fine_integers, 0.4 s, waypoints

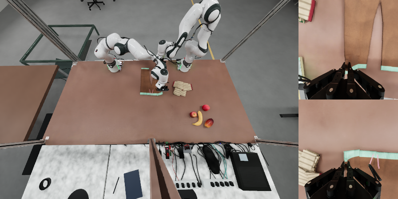R 396 156 81, 2 8 -100, 0 -100 -8, 12. L 25 153 78, 2 6 -100, 1 -100 -6, 12. Camera 877 -12 1040, -35 1 -94, 1 100 0
39627,15604,8056,-30605,79,-371,1183,2466,15325,7807,-30789,-179,-264,1160

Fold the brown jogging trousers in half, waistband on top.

39117,10942,14399,-29096,-55,22,8,1813,10772,14723,-29932,11,115,0
